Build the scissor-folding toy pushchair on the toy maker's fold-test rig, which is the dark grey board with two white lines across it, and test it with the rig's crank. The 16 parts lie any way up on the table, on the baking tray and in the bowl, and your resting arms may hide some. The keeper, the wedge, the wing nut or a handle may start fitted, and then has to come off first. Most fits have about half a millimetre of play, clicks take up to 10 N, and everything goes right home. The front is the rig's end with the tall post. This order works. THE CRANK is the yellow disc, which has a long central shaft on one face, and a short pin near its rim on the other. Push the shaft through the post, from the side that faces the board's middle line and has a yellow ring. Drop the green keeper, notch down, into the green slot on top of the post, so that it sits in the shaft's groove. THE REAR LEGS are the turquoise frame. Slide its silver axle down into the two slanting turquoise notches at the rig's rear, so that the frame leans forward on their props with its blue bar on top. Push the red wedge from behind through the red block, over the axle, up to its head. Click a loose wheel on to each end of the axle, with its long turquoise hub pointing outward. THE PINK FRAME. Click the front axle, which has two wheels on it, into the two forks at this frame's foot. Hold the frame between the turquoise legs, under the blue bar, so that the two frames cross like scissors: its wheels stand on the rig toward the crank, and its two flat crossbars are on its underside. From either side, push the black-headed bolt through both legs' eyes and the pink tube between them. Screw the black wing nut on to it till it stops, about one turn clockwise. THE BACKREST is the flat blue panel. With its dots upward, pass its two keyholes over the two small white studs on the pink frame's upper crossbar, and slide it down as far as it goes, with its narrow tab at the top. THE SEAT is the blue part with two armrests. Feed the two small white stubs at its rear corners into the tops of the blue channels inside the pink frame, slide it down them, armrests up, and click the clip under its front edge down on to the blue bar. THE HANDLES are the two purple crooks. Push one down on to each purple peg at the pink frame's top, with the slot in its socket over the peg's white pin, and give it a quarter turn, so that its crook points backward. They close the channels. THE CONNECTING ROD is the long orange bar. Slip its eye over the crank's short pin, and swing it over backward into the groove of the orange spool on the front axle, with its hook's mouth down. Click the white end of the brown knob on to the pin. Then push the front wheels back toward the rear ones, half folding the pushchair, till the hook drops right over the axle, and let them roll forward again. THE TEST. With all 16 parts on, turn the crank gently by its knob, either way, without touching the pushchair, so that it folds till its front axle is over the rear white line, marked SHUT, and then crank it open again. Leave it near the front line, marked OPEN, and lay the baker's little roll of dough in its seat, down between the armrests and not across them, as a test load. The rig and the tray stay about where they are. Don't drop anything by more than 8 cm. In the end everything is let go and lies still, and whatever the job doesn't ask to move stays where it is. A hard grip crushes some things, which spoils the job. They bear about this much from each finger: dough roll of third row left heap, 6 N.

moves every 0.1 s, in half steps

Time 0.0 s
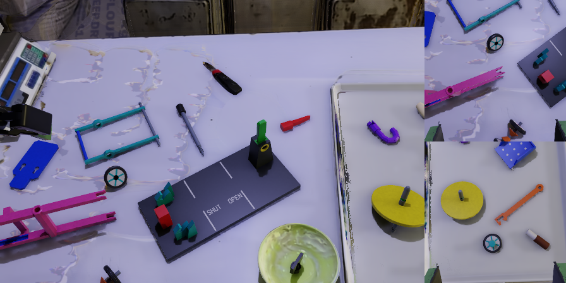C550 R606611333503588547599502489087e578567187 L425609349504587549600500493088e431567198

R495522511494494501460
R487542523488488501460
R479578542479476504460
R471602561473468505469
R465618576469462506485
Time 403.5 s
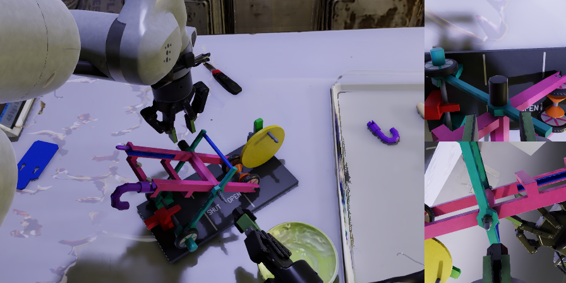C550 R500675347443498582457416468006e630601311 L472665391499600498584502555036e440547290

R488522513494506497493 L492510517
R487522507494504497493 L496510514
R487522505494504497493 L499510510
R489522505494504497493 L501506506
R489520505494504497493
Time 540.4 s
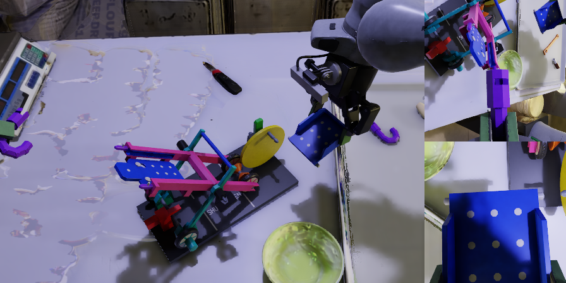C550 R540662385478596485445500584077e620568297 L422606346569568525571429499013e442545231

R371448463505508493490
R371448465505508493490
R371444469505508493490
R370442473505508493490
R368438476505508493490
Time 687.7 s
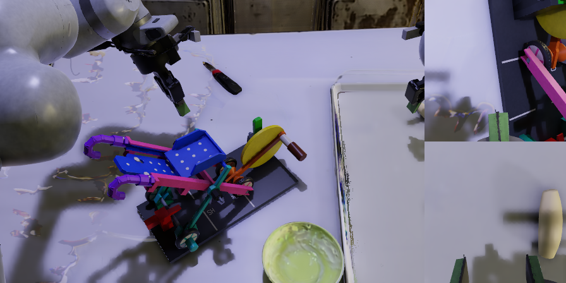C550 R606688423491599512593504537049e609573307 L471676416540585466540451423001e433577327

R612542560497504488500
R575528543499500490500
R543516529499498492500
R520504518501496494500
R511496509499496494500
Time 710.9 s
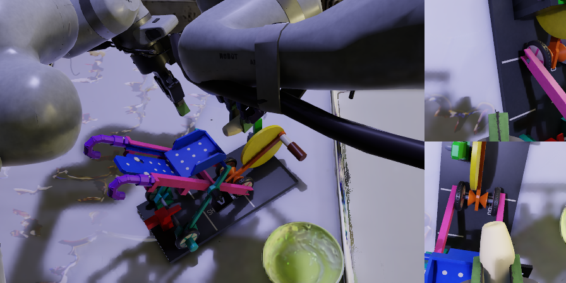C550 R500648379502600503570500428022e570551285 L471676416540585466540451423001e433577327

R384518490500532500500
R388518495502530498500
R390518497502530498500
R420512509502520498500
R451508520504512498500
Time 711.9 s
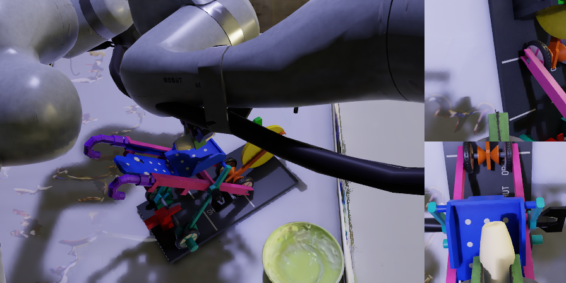C550 R481650375503600502555500416022e563556291 L471676416540585466540451423001e433577327

R492504517
R493502507
R496500502
hold
R502496498
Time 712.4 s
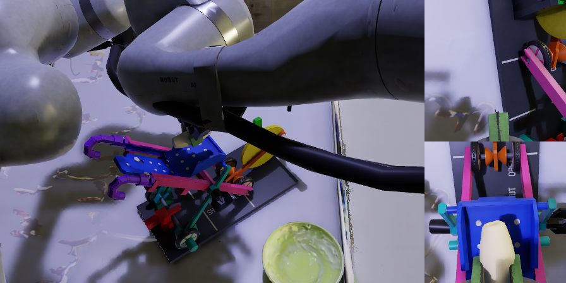C550 R480651376503600502555500416022e562558293 L471676416540585466540451423001e433577327

R504496498
R504498498
R504498498
R504498496
R504498496
R504498496
R504498496
R504498496
R504498496
R504498496
R504500496
R502500496
R502502496
R502502496
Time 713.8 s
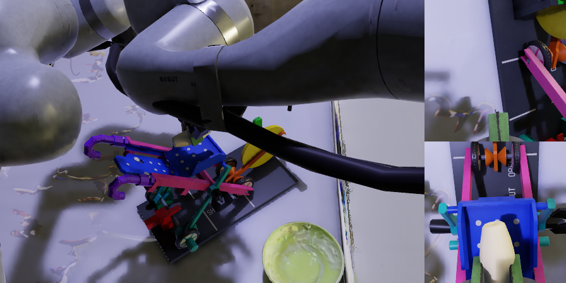C550 R480650376504600503555500416022e562557292 L471676416540585466540450423001e433577327

hold
hold
hold
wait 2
R498516502
R496530502502498500500
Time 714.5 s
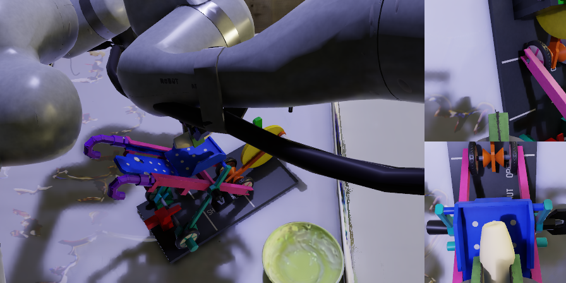C550 R481651376504600502555500417022e562557292 L471676416540585466540450423001e433577327

R494542499
R490552501504496500500
R488550503
R485546506504498500500
R483540508
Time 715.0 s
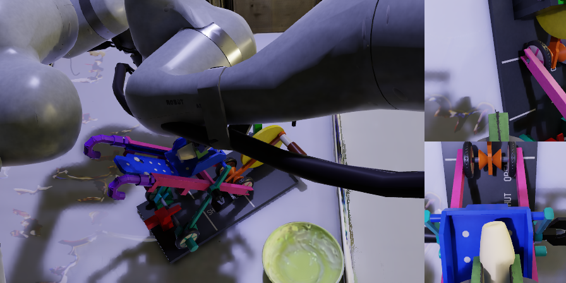C550 R481658374505600504557500418022e562557292 L471676416540585466540450423001e433577327

R483534510
R483526510
R483520510
R483516510
R483514510
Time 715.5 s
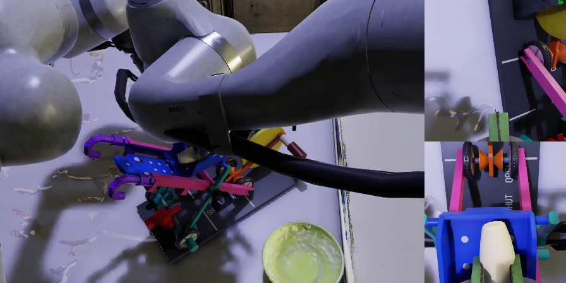C550 R481660375505600504557501418022e561558293 L471676416540585466540450423001e433577327

R483512508
R487508507
R491502507
R493498507
R493496507
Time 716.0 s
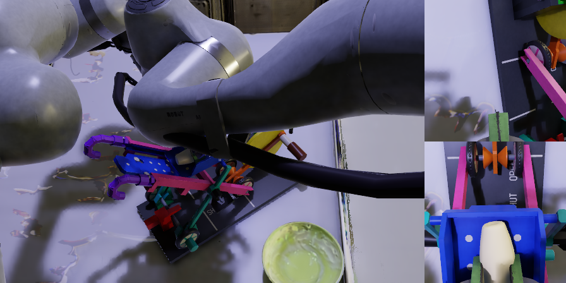C550 R480662375504600505557502418022e561559294 L471676416540585466540450423001e433577327

R496498504
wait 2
R504498498
R504498498
R504498498
R504498496
R504498496
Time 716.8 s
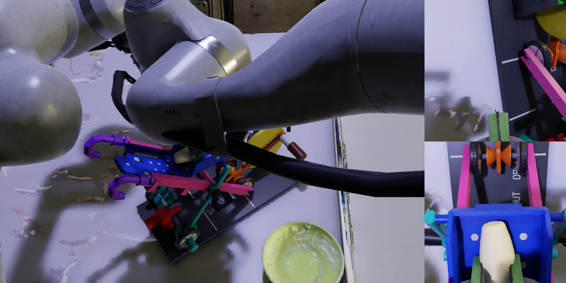C550 R479662376504600505557502418022e560560294 L471676416540585466540450423001e433577327

R502498498
hold
hold
hold
hold
R500498498500498500513
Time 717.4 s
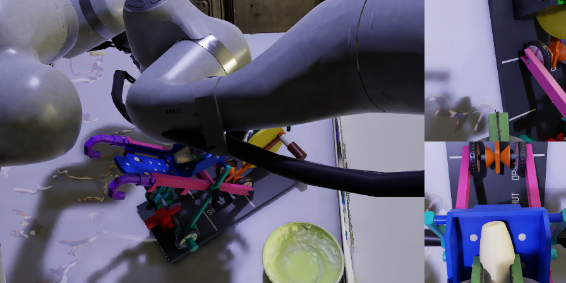C550 R479662376504600505557501418022e560560294 L471676416540585466540450423001e433577327

R500498498500498500513
R500498498500498500512
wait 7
R502482498
R502464500
R502444500500500500535
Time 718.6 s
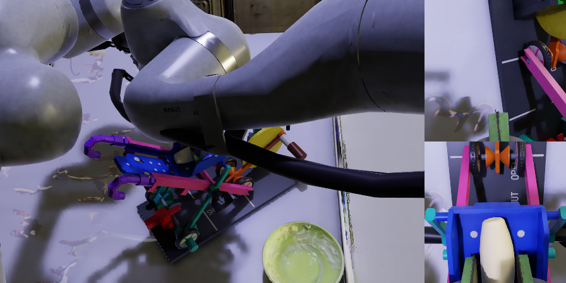C550 R479659376505600505557501418035e560559294 L471676416540585466540450423001e433577327

R502428500500500500535
R500412498500500502533
R500400496498500502520
R498400496498500504507
R497404494495500505500
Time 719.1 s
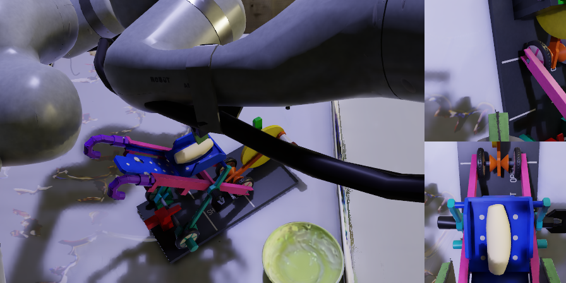C550 R480642376508599508557502418070e561556290 L471676416540585466540450423001e433577327

R495438493493500507500
R495470493493500507500
R493494495491500507500
R493506493491500507500
R493508493491500507500
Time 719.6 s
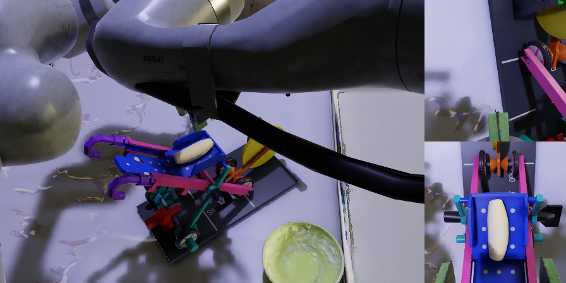C550 R480635376508599508557502418070e562555288 L471676416540585466540450423001e433577327

R491508495493500507500
R494506497493500507500
R494506499495500505500
R496506502
R494504501
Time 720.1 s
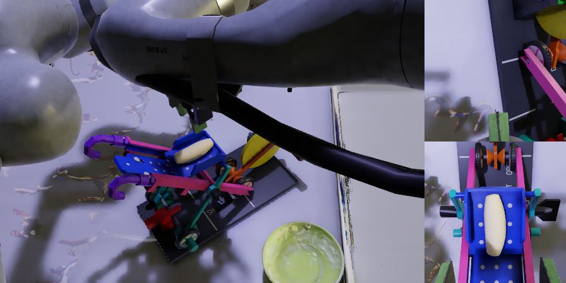C550 R480636375505600504557501418070e562555289 L471676416540585466540450423001e433577327

R494502501
R494500503
R496498504
R498498504
R498500504
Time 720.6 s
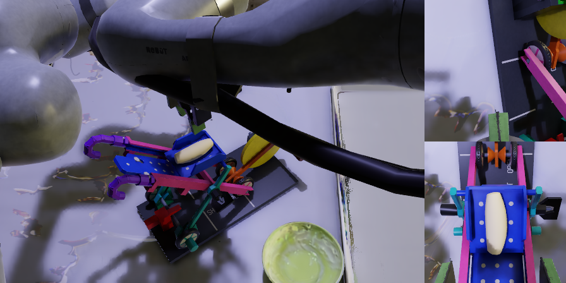C550 R479636375504600504557501418070e562555289 L471676416540585466540450423001e433577327

hold
hold
hold
hold
hold
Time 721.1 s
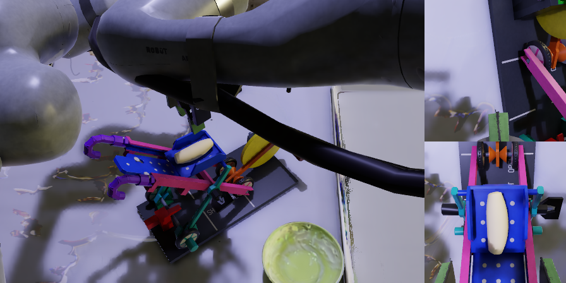C550 R479636376504600504557501418070e562555289 L471676416540585466540450423001e433577327

hold
hold
hold
hold
hold
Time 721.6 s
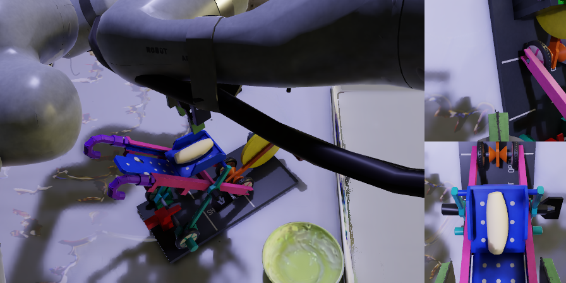C550 R479636376504600504557501418070e562555289 L471676416540585466540450423001e433577327

hold
hold
hold
hold
hold
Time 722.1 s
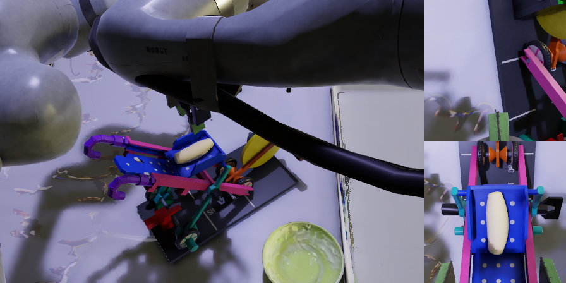C550 R479636376504600504557501418070e562555289 L471676416540585466540450423001e433577327

done
